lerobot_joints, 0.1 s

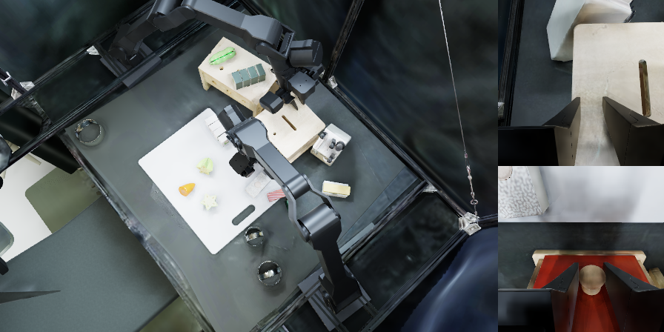R joints -1 126 99 -61 20 -98, 115 -52 53, 34 -1 -94, -1 100 -1, 20. L joints 26 132 120 -50 12 27, 259 -27 124, 6 -51 -86, -100 -3 -5, 21. Camera -137 -273 1061, 18 20 -96, 76 -65 0
{"right_j1.pos": -1.3, "right_j2.pos": 126.2, "right_j3.pos": 99.0, "right_j4.pos": -60.6, "right_j5.pos": 19.7, "right_j6.pos": -98.3, "right_grip.pos": 23, "left_j1.pos": 26.2, "left_j2.pos": 131.5, "left_j3.pos": 119.8, "left_j4.pos": -49.6, "left_j5.pos": 12.3, "left_j6.pos": 27.3, "left_grip.pos": 24}

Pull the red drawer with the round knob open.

{"right_j1.pos": 0.5, "right_j2.pos": 126.1, "right_j3.pos": 99.0, "right_j4.pos": -61.2, "right_j5.pos": 19.8, "right_j6.pos": -96.5, "right_grip.pos": 0, "left_j1.pos": 26.1, "left_j2.pos": 132.5, "left_j3.pos": 120.8, "left_j4.pos": -50.6, "left_j5.pos": 12.2, "left_j6.pos": 27.3, "left_grip.pos": 25}
